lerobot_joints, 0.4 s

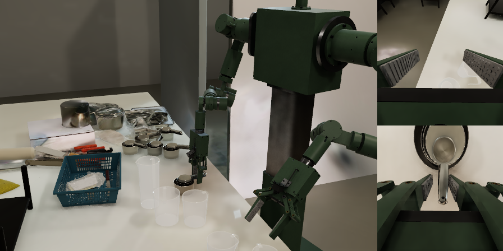R joints 113 -90 34 84 16 -95 -121, 370 -213 49, 5 0 -100, -5 -100 0, 35. L joints -82 -66 122 -126 16 70 -43, 584 421 239, 74 2 -68, 1 -100 -1, 85. Torso joints 368. Base. Camera 1215 1090 862, -49 -80 -34, -85 52 0
{"right_j1.pos": 112.6, "right_j2.pos": -89.9, "right_j3.pos": 33.5, "right_j4.pos": 84.2, "right_j5.pos": 16.4, "right_j6.pos": -95.2, "right_j7.pos": -120.8, "right_grip.pos": 41, "left_j1.pos": -81.9, "left_j2.pos": -66.4, "left_j3.pos": 122.5, "left_j4.pos": -125.9, "left_j5.pos": 16.3, "left_j6.pos": 69.6, "left_j7.pos": -42.9, "left_grip.pos": 100, "t1.pos": 368.1, "forward.pos": 0.0, "left.pos": 0.0, "turn_left.pos": 0.0}

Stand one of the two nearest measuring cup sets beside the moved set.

{"right_j1.pos": 112.6, "right_j2.pos": -89.9, "right_j3.pos": 33.6, "right_j4.pos": 85.1, "right_j5.pos": 16.5, "right_j6.pos": -96.2, "right_j7.pos": -120.7, "right_grip.pos": 50, "left_j1.pos": -81.9, "left_j2.pos": -66.4, "left_j3.pos": 122.5, "left_j4.pos": -125.9, "left_j5.pos": 16.3, "left_j6.pos": 69.6, "left_j7.pos": -42.9, "left_grip.pos": 100, "t1.pos": 368.1, "forward.pos": -0.1, "left.pos": 0.0, "turn_left.pos": 0.0}
